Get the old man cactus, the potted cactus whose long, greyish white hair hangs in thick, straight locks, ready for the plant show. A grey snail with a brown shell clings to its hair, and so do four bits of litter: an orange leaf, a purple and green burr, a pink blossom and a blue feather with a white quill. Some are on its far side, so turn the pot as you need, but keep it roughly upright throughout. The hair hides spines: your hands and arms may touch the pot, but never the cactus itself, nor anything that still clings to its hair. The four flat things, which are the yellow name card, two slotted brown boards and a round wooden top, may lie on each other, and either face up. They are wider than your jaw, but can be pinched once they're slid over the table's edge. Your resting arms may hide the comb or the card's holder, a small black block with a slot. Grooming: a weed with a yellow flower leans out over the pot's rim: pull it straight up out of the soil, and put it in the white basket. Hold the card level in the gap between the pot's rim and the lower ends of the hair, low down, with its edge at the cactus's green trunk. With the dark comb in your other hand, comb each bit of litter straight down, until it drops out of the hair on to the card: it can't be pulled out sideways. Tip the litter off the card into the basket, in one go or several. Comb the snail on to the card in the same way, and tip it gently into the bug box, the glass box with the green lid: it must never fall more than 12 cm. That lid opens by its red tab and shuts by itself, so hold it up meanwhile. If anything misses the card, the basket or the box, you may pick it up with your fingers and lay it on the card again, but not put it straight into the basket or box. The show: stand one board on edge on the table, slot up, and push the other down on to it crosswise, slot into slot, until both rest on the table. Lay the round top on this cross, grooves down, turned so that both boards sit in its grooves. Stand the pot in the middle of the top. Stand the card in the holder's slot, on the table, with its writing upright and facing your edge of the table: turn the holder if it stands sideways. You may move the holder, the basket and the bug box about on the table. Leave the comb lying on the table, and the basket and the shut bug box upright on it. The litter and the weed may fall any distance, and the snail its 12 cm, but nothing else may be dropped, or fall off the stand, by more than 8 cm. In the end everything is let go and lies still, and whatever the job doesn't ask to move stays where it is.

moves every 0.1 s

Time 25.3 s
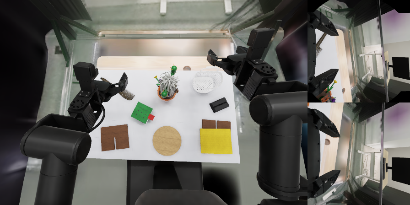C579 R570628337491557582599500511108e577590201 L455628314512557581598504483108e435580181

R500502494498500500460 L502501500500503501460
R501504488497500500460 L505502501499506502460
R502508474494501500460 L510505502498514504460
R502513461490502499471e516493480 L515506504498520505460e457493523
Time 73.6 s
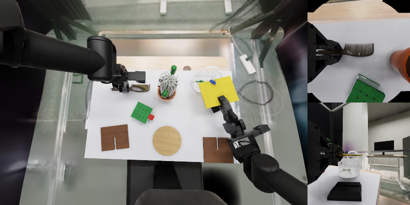C579 R573652289468499595500600501004e611574191 L458680308500600499497499400016e427542283

R500502499
R500502499
hold
hold
R500499500497500499496 L501501500501501500540
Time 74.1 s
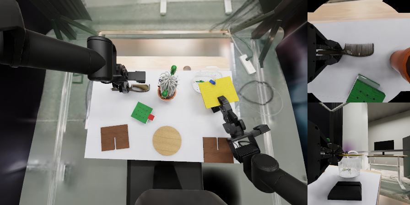C579 R573653289468501595500600499004e612573191 L458681308500600499497499400018e427542283

R500496501494500499496 L501501500501501500540
R501490500490500498496 L501493499500500500540
R500488499486500497496 L501487499500500500540
R499485500486499497496 L508475500500500495540
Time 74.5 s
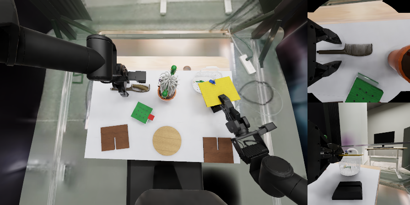C579 R573650290468518593503598482004e619566189 L459677308502600500496500400070e425540283

R499484500486499497496 L517466498499500489540
R499484502486500497496 L534472495499501478530
R498485502486500497496 L549482493499502469518
R497485504486499497496 L550488489497501467508
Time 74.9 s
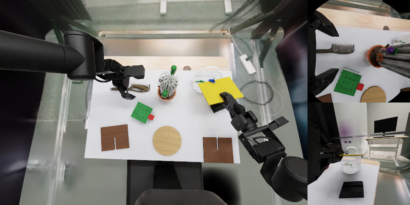C579 R573646291470540586508591460004e628555190 L477667305537593497493500400107e415537278

R498485505486499497496 L549490489498501467500e482533474
R498485506487499496496e512483508 L547491490498501468500e493541475
R497486506487499496496e510486509 L546492489497500468500
R498488505491500498496 L538495492498500474500
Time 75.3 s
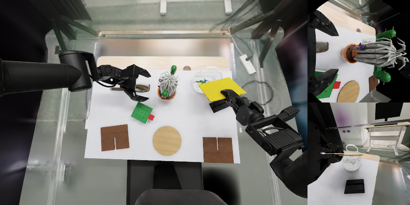C579 R573641292472558576513581443004e633549194 L497661302575565493491501400108e413552269

R498490505495500499496 L531498492498500480500
R499496503 L521499495499500487500
R499496503 L513500497499500492500
R500498501 L505500499499500496500
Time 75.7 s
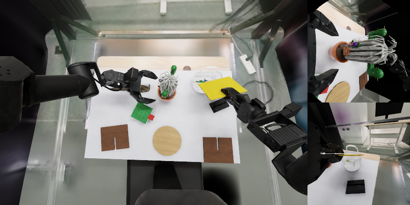C579 R572640293472561574513579440004e634547196 L505660299586551492490501401108e420563266

hold
hold
hold
hold
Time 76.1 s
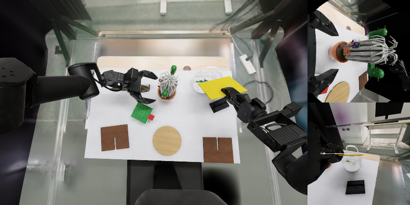C579 R572640293472561574513579440004e634547195 L505660299586550492490500400108e421564266

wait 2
R501501498503500501496 L505503500
R502503496507500502496 L510505500
R504509487514500503496 L519510499
R505513481520500505496 L523514500500499500500
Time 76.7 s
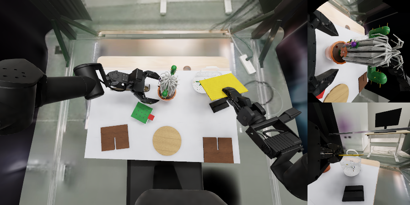C579 R573639292469545584510589456004e631549192 L511663300586550492490501400108e425566266

R506519476518501505496 L526515498
R507517479517501504496 L524516498
R504512487512500503496 L517512499500499500500
R503509493507500501496 L511508499
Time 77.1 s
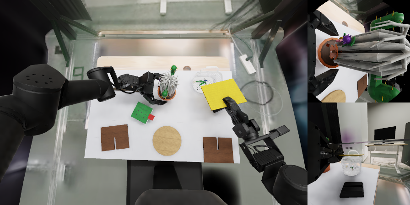C579 R575644285468524592505597477004e625557185 L520668299586550492491501400108e433571265

R501503499504500500496 L504504500
R500503499
hold
hold
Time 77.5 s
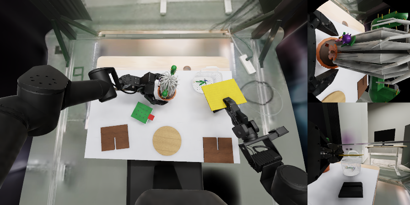C579 R575644285468522592505598478004e624558185 L520669299586550493491501400108e434572265

L499500500500499500460
L499500500500499500460
L499501500500500501460
L499501501500500501460
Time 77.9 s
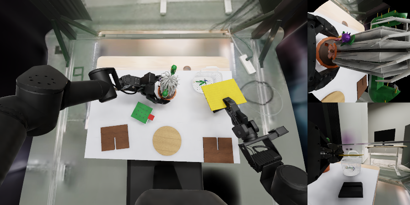C579 R575644285468522592505598479004e624558185 L521669299586550493492500400095e434572265

L498501501500500500460
L498501501500500500460
hold
hold
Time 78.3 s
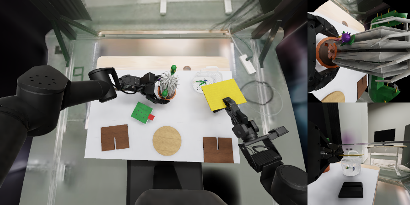C579 R575644285468522592505598479004e623558185 L521669299587550493492501400095e433572265

L499496502500495501490
L499492503500491501490
L498492505500479500490
L500493508501468498490
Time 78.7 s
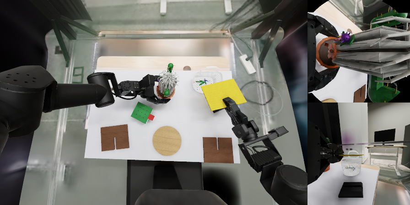C579 R575644285468522592505598479004e623558185 L518669302584552516517502402095e426569264

L502493503499466497490
L504493500499466497490
L503493503500465497490e495517473
L502493503500465497490e504522471
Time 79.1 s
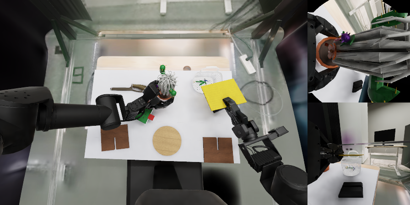C579 R575644285468522592505598479004e623558185 L516669305564551557565503424095e422573255

L501493503500464497490
L502493503500464497490
L503493501500465497490
L502493502501465497490
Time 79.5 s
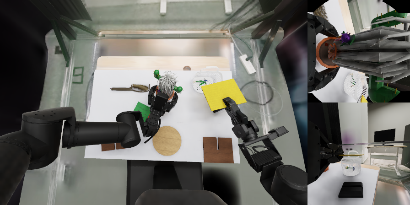C579 R575644285468522592505598479004e623558185 L513668306526551582595503468095e432583245

L500494503501464497490e548525469
L498496502501464497490e555522468
L499500501501477497490
L503505501501491498490
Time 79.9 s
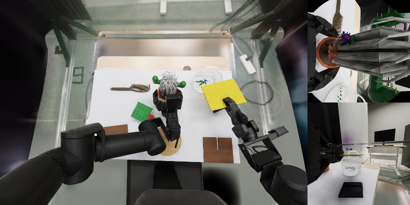C579 R575644285468522592505598479004e623558185 L512669306493550586600501507095e449590235

L500502503501497499490
L500500502
hold
hold
